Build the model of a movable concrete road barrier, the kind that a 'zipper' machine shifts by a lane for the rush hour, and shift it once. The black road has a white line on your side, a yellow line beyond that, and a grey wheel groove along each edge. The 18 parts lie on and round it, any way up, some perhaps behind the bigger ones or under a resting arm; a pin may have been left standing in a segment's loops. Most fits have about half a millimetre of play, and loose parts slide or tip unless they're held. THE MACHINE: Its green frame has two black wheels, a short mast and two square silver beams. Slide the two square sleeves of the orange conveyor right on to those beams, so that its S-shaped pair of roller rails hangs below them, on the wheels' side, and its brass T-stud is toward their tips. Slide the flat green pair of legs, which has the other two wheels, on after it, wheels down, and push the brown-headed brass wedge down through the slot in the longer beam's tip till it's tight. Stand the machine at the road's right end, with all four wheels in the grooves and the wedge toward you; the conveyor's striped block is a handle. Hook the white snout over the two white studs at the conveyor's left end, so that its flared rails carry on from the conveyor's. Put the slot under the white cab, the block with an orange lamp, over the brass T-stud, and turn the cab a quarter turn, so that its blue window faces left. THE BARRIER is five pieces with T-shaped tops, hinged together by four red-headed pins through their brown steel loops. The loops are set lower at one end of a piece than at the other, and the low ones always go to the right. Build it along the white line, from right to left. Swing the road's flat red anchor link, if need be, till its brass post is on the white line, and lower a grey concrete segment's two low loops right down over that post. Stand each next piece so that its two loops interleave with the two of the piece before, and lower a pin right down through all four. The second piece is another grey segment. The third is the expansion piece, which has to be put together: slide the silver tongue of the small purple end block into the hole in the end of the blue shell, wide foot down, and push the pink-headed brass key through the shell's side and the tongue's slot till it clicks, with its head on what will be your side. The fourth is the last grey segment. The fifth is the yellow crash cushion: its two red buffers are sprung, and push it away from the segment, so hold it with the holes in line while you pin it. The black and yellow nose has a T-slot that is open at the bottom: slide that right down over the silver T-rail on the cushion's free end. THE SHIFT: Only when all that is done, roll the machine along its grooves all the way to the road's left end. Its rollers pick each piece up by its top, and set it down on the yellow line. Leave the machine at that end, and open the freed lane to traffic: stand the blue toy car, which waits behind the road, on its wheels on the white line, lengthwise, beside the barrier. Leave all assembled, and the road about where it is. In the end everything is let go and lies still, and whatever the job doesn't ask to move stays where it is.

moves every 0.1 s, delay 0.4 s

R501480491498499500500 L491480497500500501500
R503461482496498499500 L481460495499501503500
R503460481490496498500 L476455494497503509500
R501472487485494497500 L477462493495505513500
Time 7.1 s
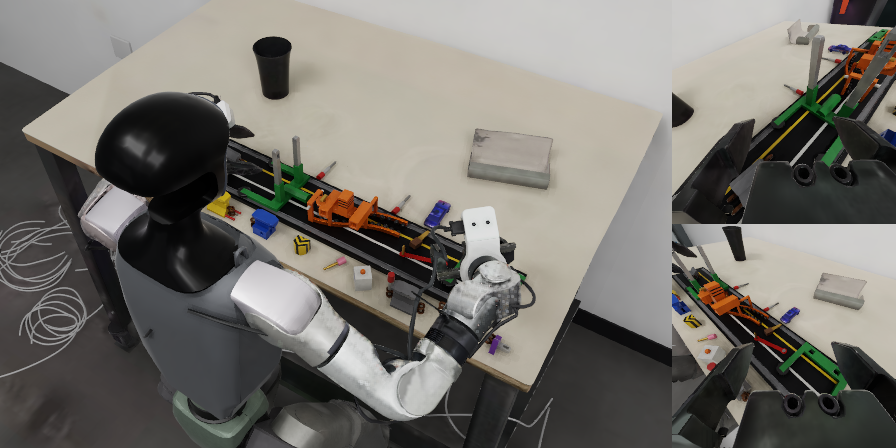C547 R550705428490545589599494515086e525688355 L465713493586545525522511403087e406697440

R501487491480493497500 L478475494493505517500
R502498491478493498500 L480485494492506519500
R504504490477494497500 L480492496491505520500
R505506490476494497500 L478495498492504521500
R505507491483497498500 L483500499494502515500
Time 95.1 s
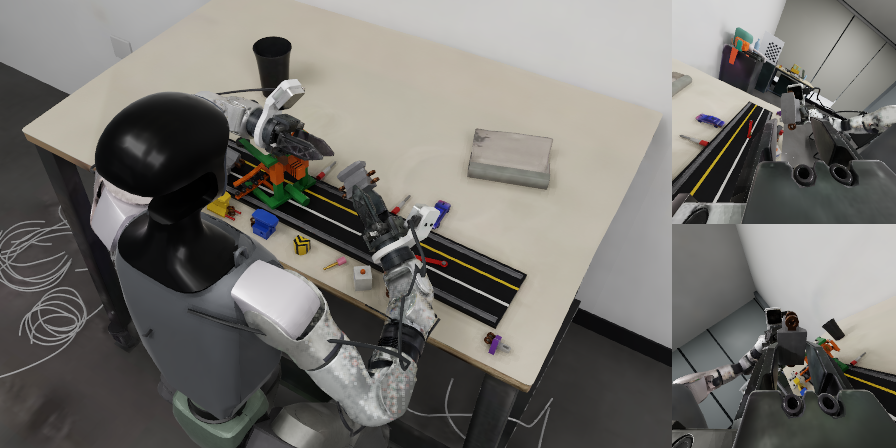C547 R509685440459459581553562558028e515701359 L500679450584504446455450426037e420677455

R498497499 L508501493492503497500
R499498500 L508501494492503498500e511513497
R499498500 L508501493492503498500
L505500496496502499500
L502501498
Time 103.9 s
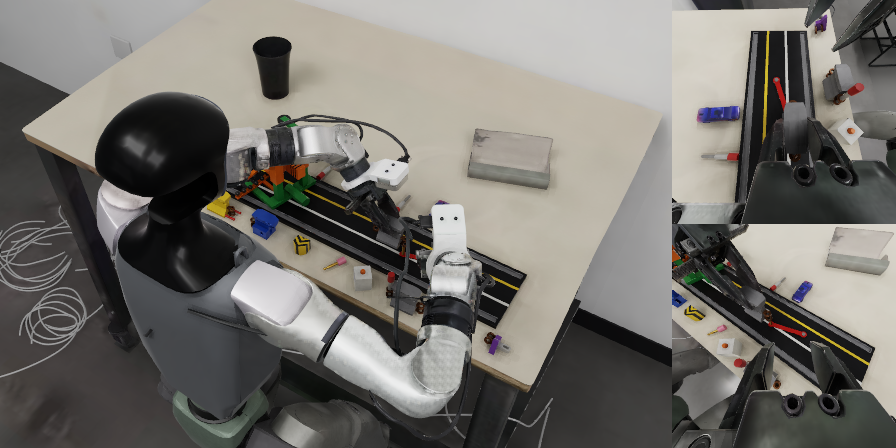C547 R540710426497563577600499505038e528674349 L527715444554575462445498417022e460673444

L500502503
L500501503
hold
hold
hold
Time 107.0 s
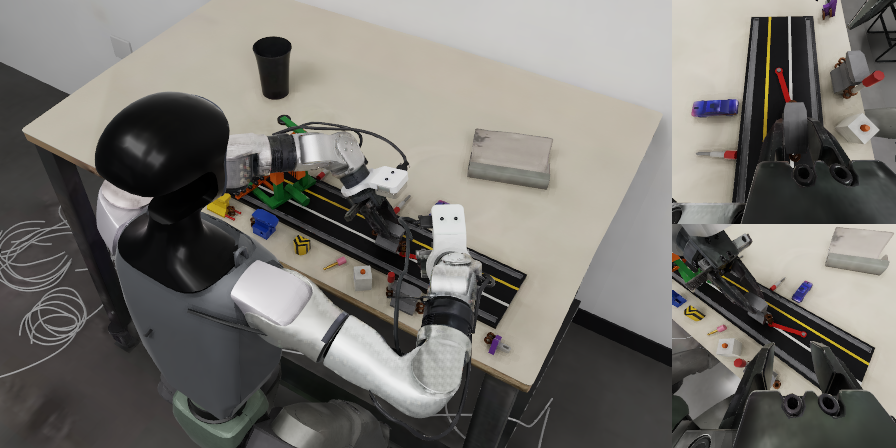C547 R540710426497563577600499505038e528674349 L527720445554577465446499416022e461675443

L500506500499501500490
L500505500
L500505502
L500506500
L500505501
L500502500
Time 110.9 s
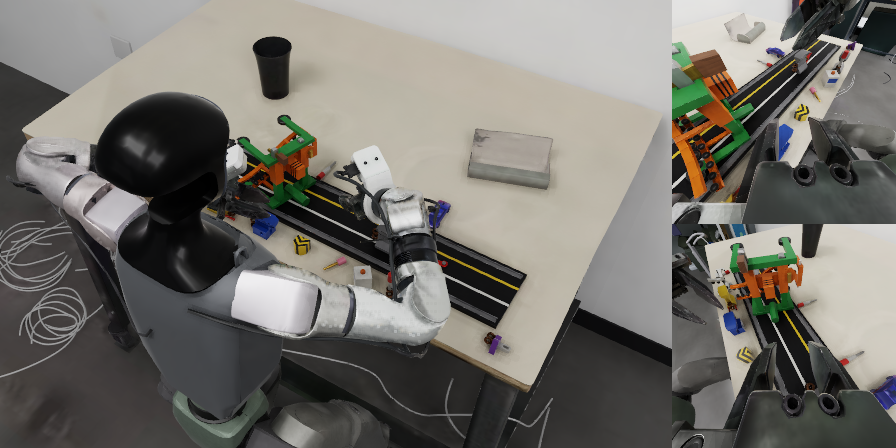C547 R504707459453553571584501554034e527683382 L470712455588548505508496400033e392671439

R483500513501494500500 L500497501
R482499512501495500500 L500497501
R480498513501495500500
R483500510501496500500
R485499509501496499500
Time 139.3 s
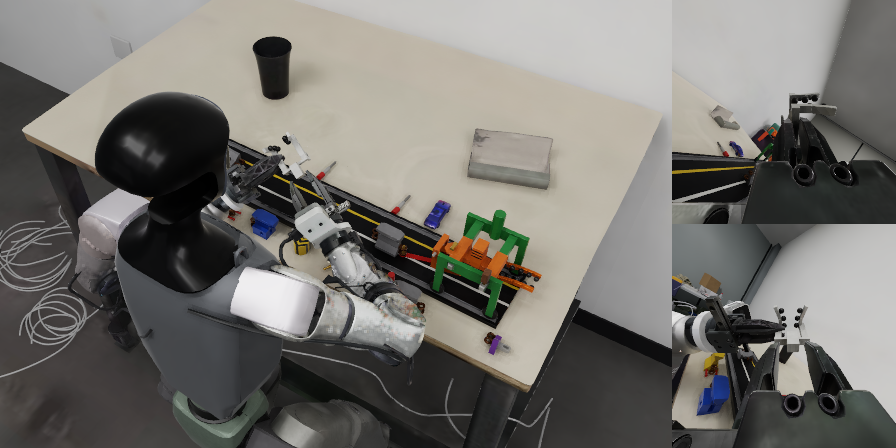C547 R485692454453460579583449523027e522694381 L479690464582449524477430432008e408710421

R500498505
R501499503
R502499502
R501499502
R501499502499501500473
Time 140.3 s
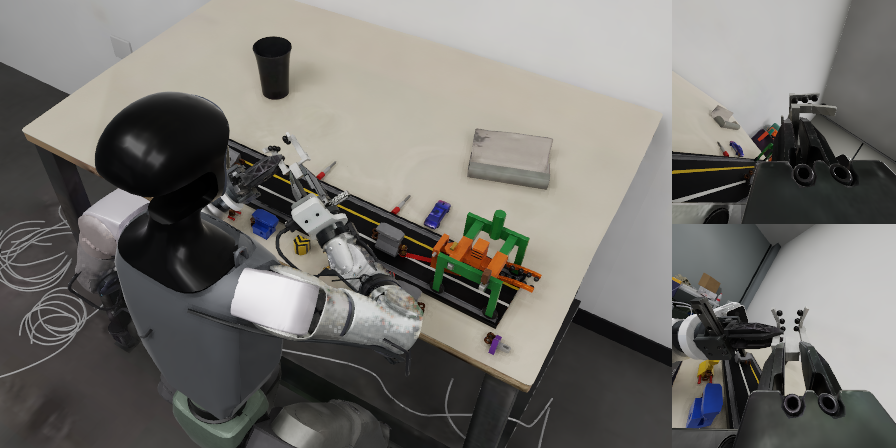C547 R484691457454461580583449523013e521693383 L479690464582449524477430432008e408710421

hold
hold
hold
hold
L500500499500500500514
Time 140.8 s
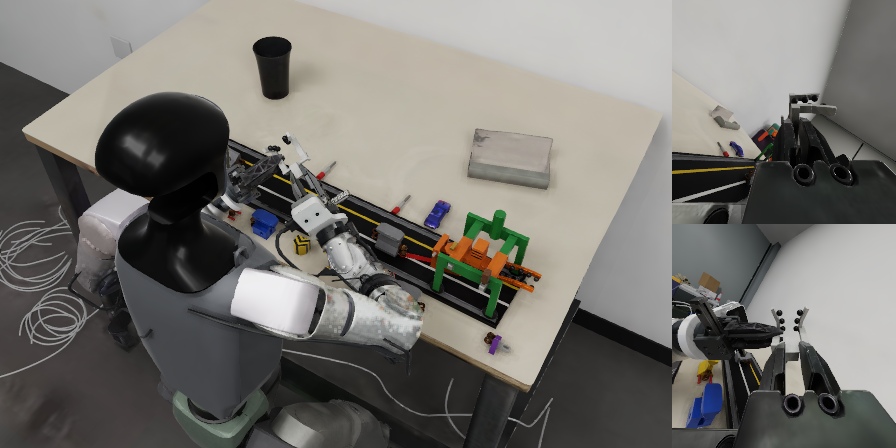C547 R484691457454461580583449523013e521693383 L479690464582449524477430432008e408710421

L500500499500500500512
L500500500500500500509
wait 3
L489506495
L477512491
L472505481
L473493475
L477484471
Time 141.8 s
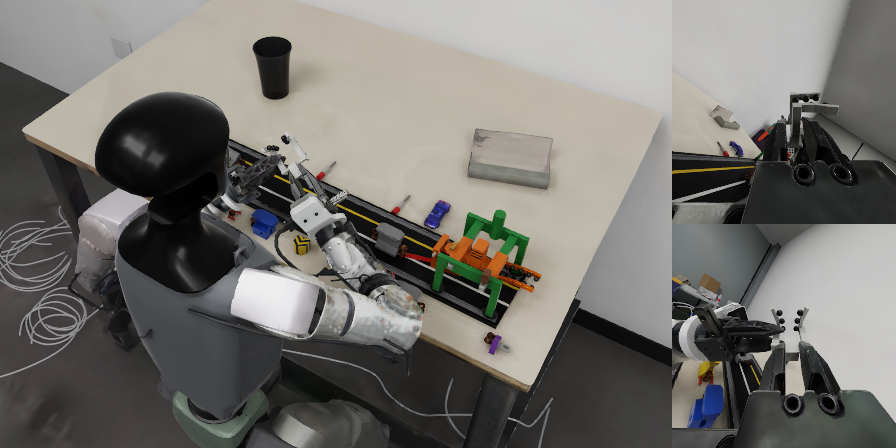C547 R484691457454461580583450523013e521693383 L479691463583449524477430433018e406710419

L486487482
L494491493
L498497500
L498499500
hold
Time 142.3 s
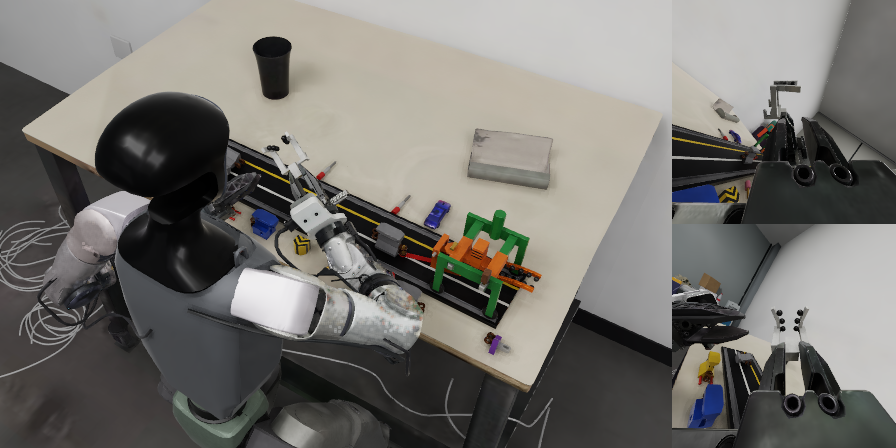C547 R484691457454461580583450523013e521693383 L468691454583450525477429433018e399707411

hold
R506502499493498497490
R512505499485496495490
R514505499479496494490
R510505500478497495490
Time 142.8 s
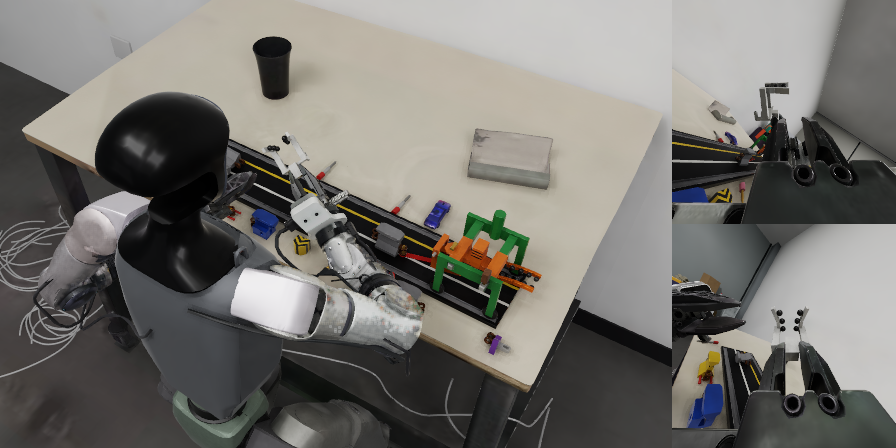C547 R484691457454461580583449523013e522691382 L468690453582449524476430432018e398706410

R509506500478500493490
R509506501478501492490
R509506500478502491490
R510507500478503491490
R511507498478503491490
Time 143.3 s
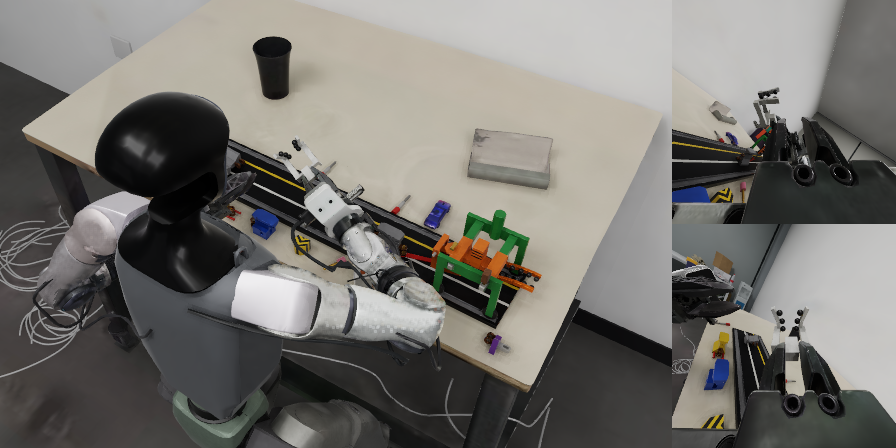C547 R490693456448488585576447539013e529682379 L468690453582449524477430432018e397706410

R511507498478503491490
R511507498478503490490
R512508497478504490490
R514508496478504489490
R515508495478504489490
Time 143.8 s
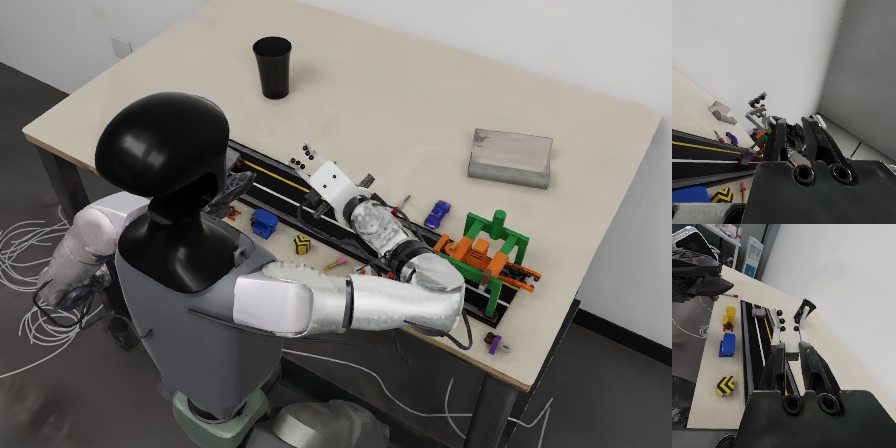C547 R495694456452522585569449552013e532669377 L468690453582449524477430432018e397706410

R516507495479504489490e497484508
R517507495479504489490e497486510
R518504495480504489490
R518501496480503488490
R519503495480504488490
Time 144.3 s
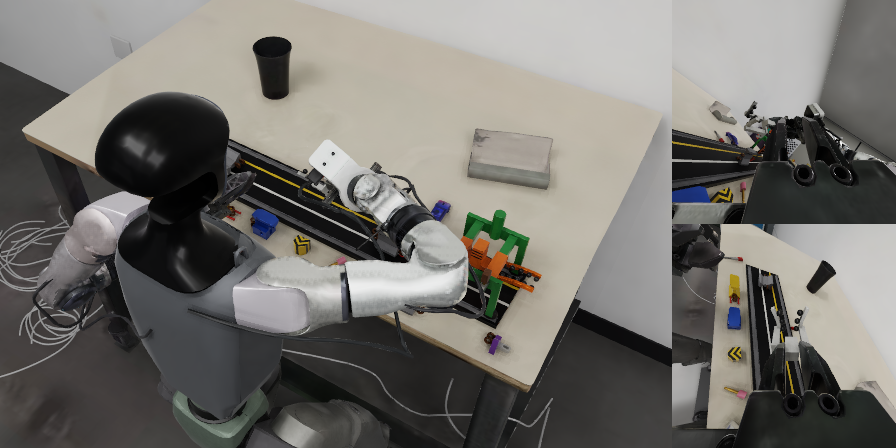C547 R500696454462555574562456564013e532658379 L468690453582449524477430432018e397706410

R520505493479504488490
R522505492479504488490
R524504493480504487490
R527504493481504487490
R528503492481504486490
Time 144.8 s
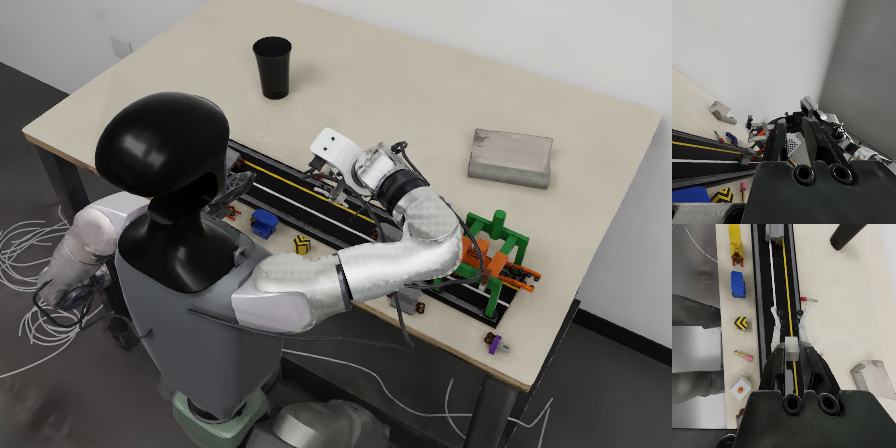C547 R506698451476580555557466575013e529651385 L468690453582449524477430432018e397706410

R530502491481504486490
R532502490481504486490
R537501488481504486490
R539501487481504486490
R540500487484503488490
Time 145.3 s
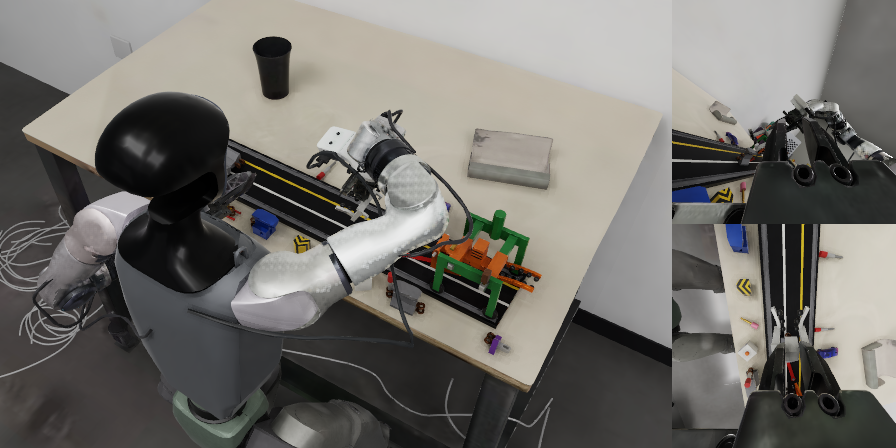C547 R514699447493596528553480582013e524645393 L468690453582449524477430432018e397706410

R538499488487502490490
R534498490490502492490
R528499491492501494490
R521499494495502495490
R517502495497502497490
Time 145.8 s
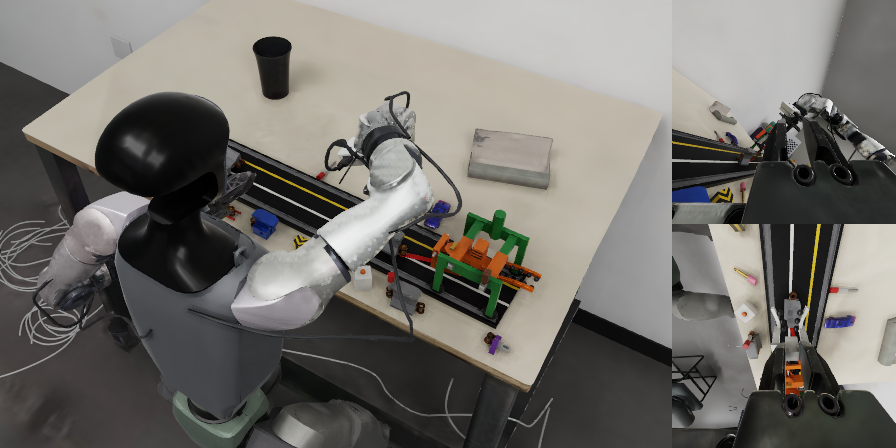C547 R528700441509600502553493584013e520644398 L468690453582449524477430432018e397706410

R514503496498502497490
R513504496498501498490
R512503497499501497490
R512504497
R512504497499502498490
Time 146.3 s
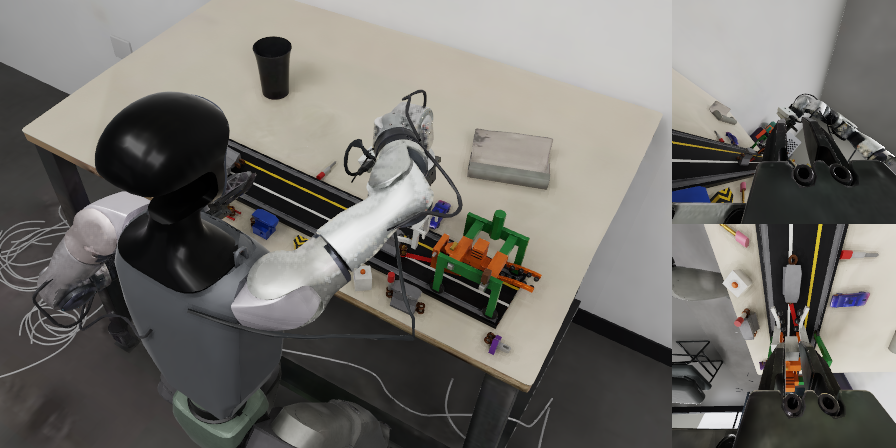C547 R535702439513599494553498585014e521646399 L468690453582449524477430432018e397706410

R512503496
R511501498500502498490
R508499499
R507498500500502497490
R507497499500502498490
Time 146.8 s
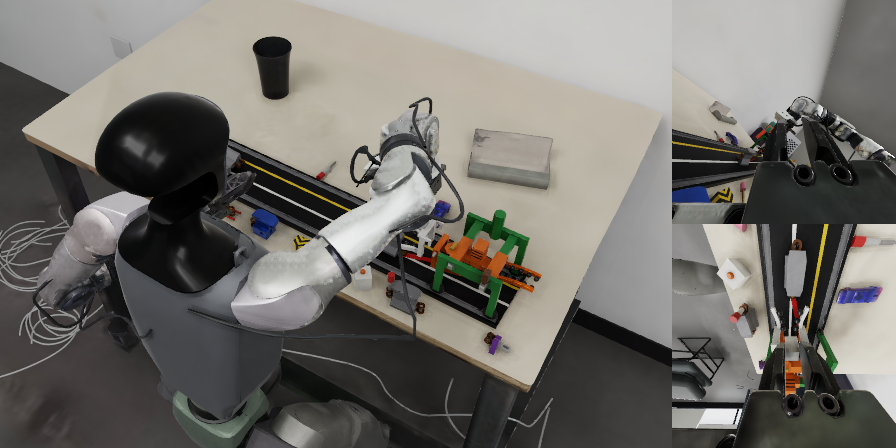C547 R537704437513599492553500585014e521647399 L468690453582449524477430432018e397706410

R506498500
R506498500
R505498500
R502499500
hold
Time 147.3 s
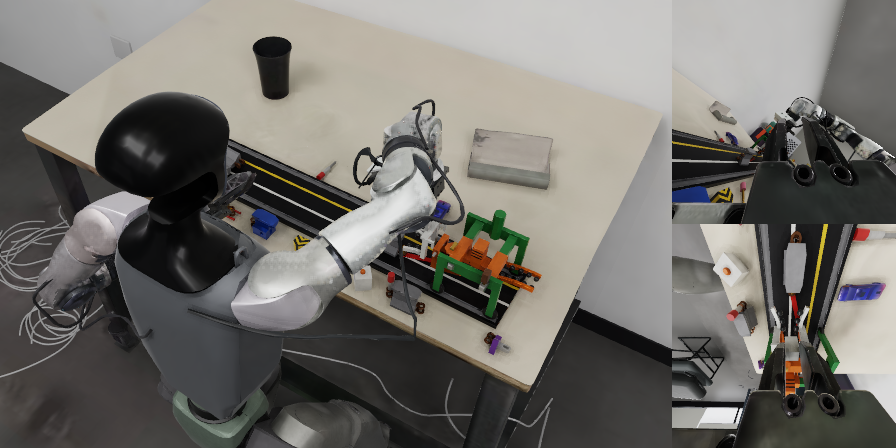C547 R538704437513599492553500585014e521648399 L468690453582449524477430432018e397706410

hold
hold
hold
R501500499
R502501498
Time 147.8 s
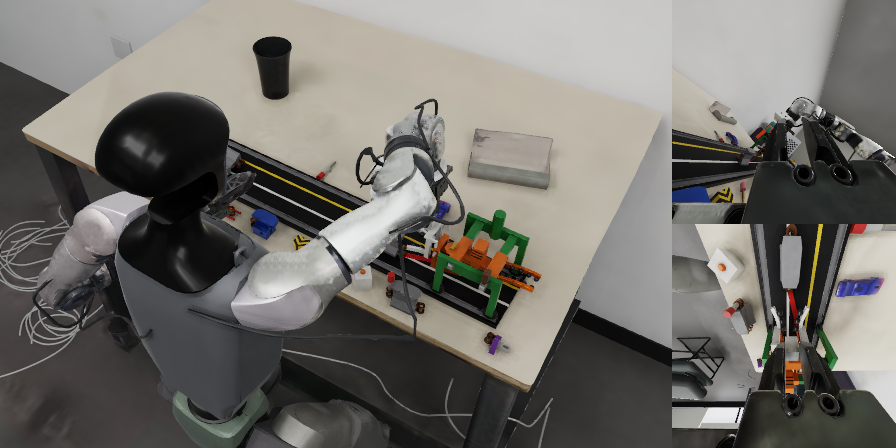C547 R539704437515599492554499584014e522648399 L468690453582449524477430432018e397706410

R502503497
R503504497
R502505497
R501506498
R501505498
R500505499
R500504499
R500504499
R500503499
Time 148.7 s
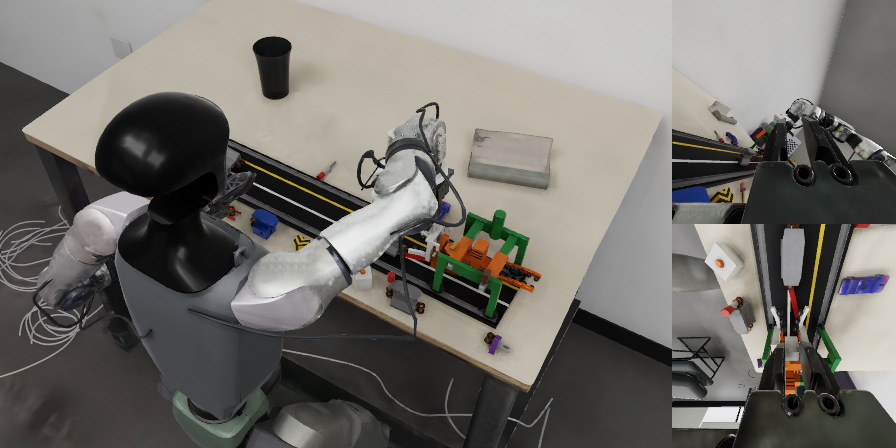C547 R540705436515599492554499584014e522648398 L468690453582449524477430432018e397706410

R499504499
R499504499e497498503
R499504499e497498503
R498503499
R498501500
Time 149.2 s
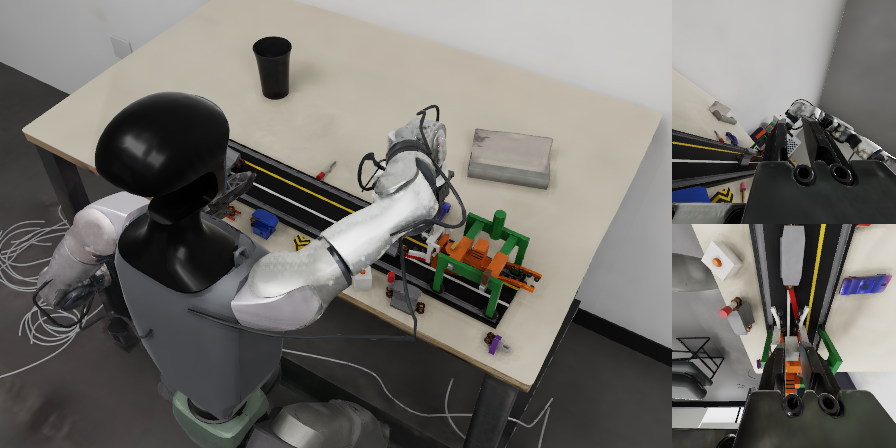C547 R540706436515599492554499584014e522648398 L468690453582449524477430432018e397706410

R498500501
R498500501
hold
hold
hold
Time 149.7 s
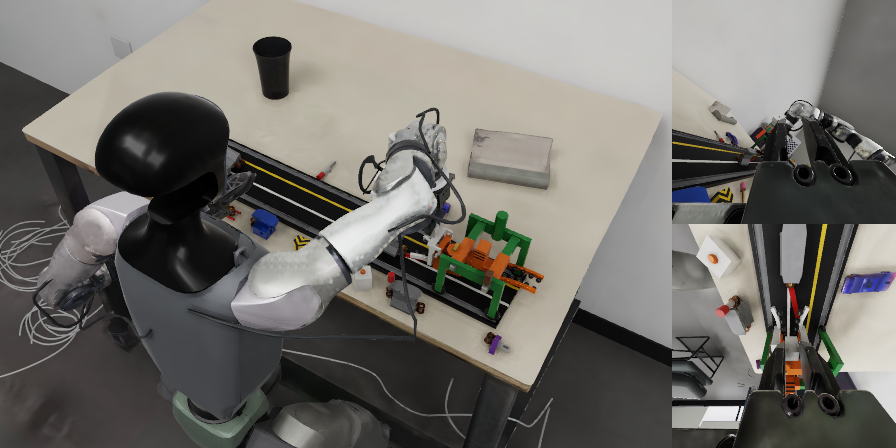C547 R541707436516598492554499584014e522648399 L468690453582449524477430432018e397706410

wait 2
R500503500
R500506499
R501508499
R501510498
R501509498
R500506498
R500503499
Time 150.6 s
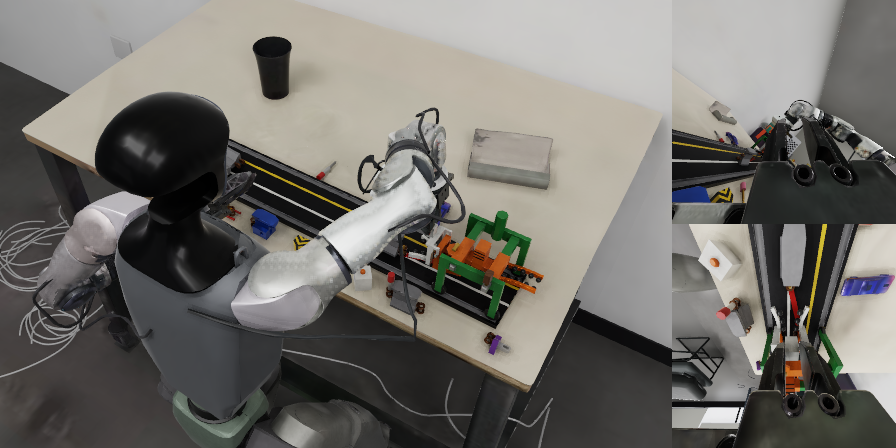C547 R540708436515599492554499584014e522648399 L468690453582449524477430432018e397706410

R500503498
R500503498
R500503498
R500502499
hold
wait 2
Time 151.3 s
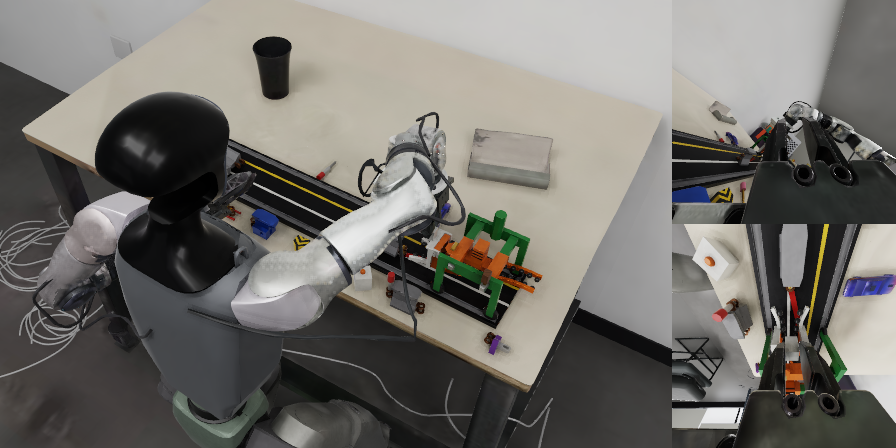C547 R540710436515599492554499584014e522649399 L468690453582449524477430432018e398706411

hold
R500501500499500501514 L515504503505502506500
R500501500499500501512 L529507505510504511500
R500500500500500500510 L527509504509504511500
L524513503509504513500
L524513503510505514500
R500484501 L527513504514506517500
R498471501501499499500 L525514504514506517500
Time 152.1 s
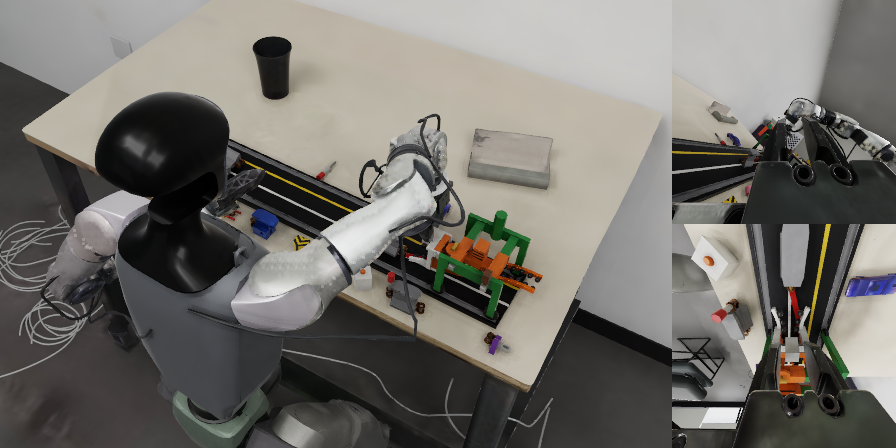C547 R540710436514599491554500584024e522649399 L474690455586453517479435427018e400707416

R489474497501492499519 L523514505514506518500
R481485493500484500519 L522513505514506517500
R473501489499479500511 L521513505515505517500
R470510490499477499500 L520514505515505517500
R467519489499477499500 L519513506515505517500
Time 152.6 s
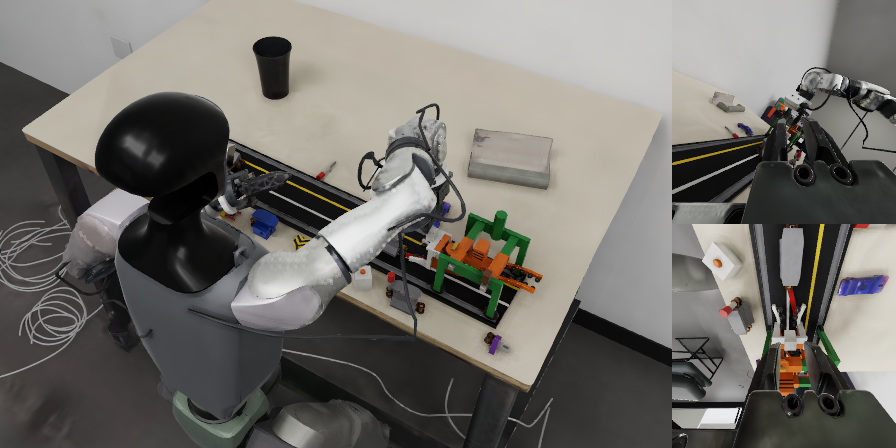C547 R539703436515599494552498586032e522646397 L484694456596471502485447417018e404705427

R468523490500478499500 L519513507514505517500
R478517493500485499500 L513510506510503511500
R478519493500485500500 L512510506510503511500
R476524493500484500500 L513509506512504511500
R478522493499485500500 L512506506510503510500
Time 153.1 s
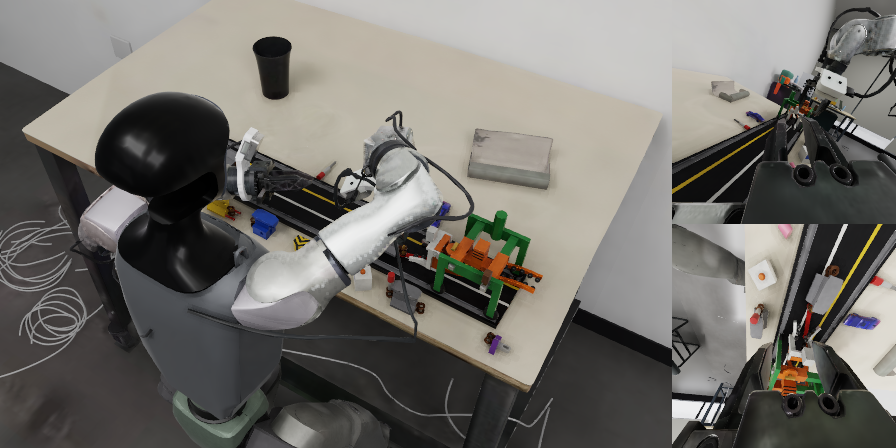C547 R527707432516599497523499597043e522642394 L493698457599495488487464408018e409701437

R477521494500485500500 L511508506510503510500
R478520494500486500500 L511508507510503510500
R477521493500485500500 L512507507511503509500
R485513495500490500500 L507505506507502506500
R493507496500495500500 L509505505508502507500
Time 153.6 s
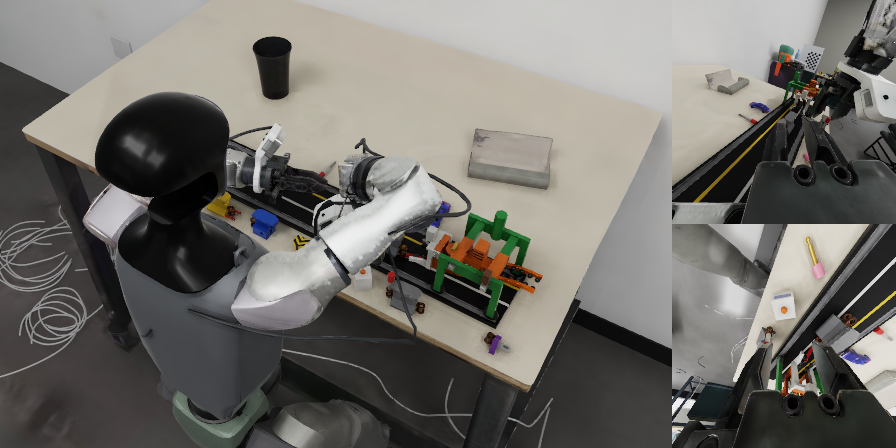C547 R518715429517599501503498600043e522643395 L498702458598512482485475404018e414698443

R497504497 L512505506510503508500
R498503498 L513505507511503508500
R498503498 L511506506509503507500
R498503498 L509505506508502506500
R498503498 L508503506507502505500
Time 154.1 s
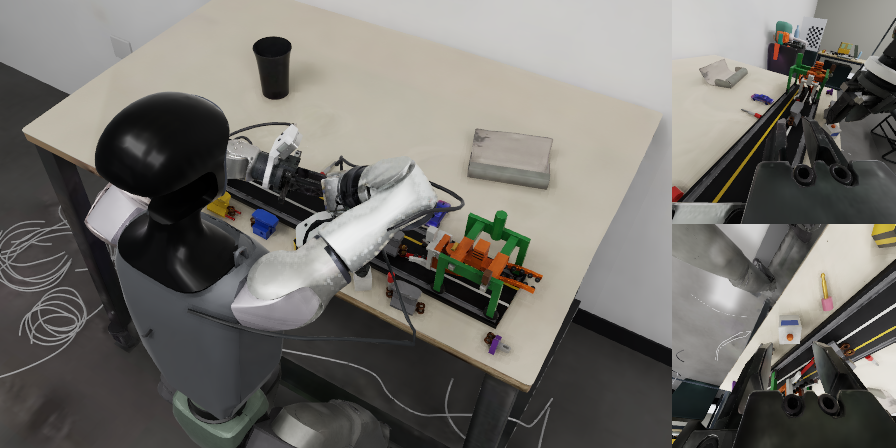C547 R512719428516599504491498600043e521645397 L502705459594526479482487402018e418695447

R499502499 L508502506507502505500
L508501506507502505500
L508501506506501504500
L505499505504500502500
L504496505
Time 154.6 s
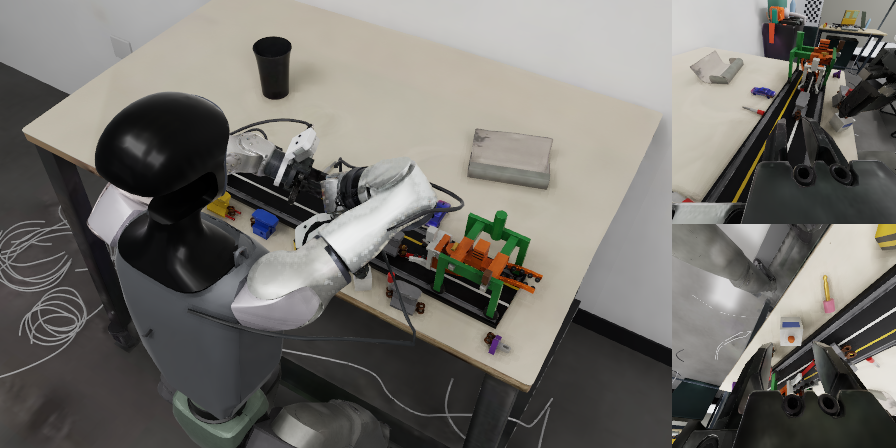C547 R512720428516599503490498599043e521645398 L506709460590538478478495403018e423692449

L503494505
L503493505
L503493505
L503493505
L502494504
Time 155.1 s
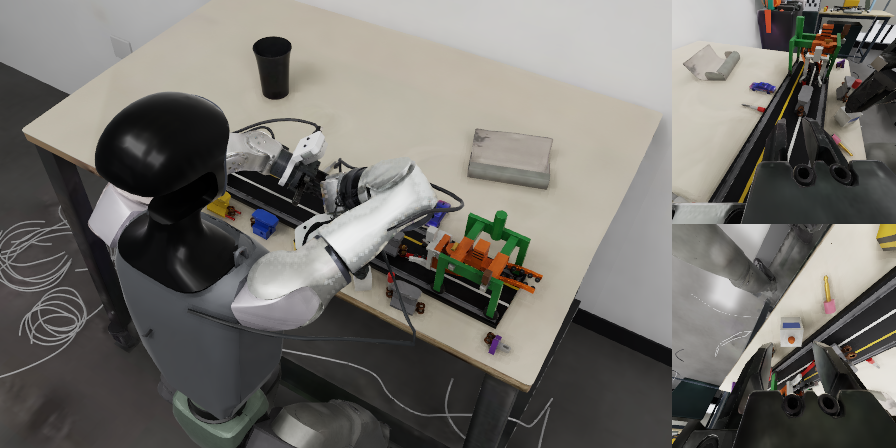C547 R512720428516599503490498599043e521646398 L507711460588543478477498403018e425691450

L502496503
L501497502
L501498501
hold
hold
hold
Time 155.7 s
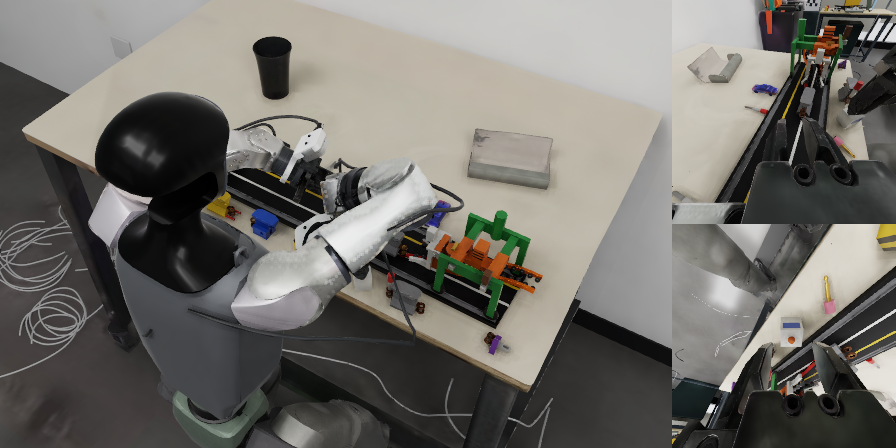C547 R512720428516599503490498599043e521646398 L508709461588542479477499403018e426691450

R501507500
R501514500500501500500
R502516501
R503513502
R503507502
R503506501
R503506501
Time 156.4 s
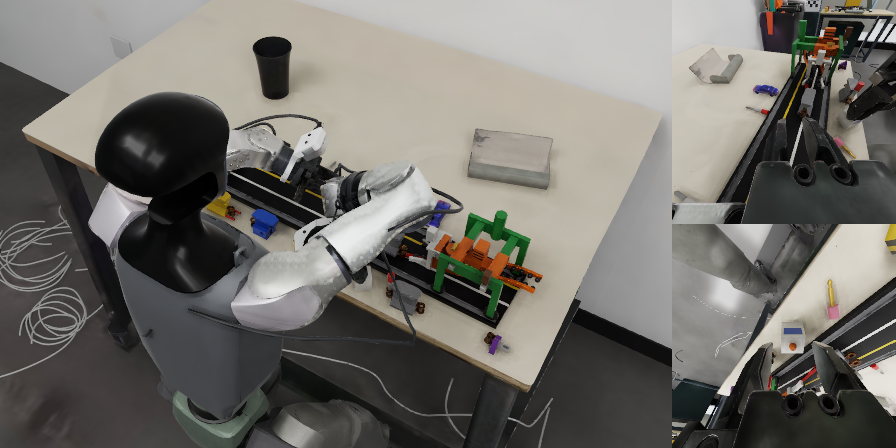C547 R512724427515599502490499599043e521648399 L508709461588542479477500403018e426691450

R503508500
R502508501
R502508500
R502506501
R503502500
